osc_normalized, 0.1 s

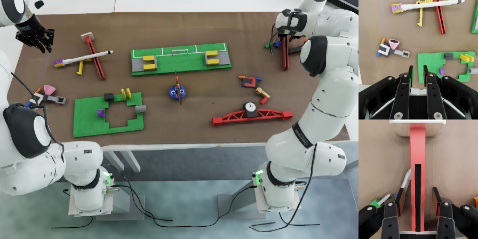R 701 -561 31, 23 -3 -97, -15 -99 0, 45. L 412 521 320, 0 0 -100, 7 -100 0, 21. Camera -249 16 1089, 42 0 -91, -2 -100 -1

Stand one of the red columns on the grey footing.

[0.001, 0.000, 0.003, 0.000, 0.000, 0.000, -0.04, 0.000, 0.000, 0.000, 0.000, 0.000, 0.000, 0.51]
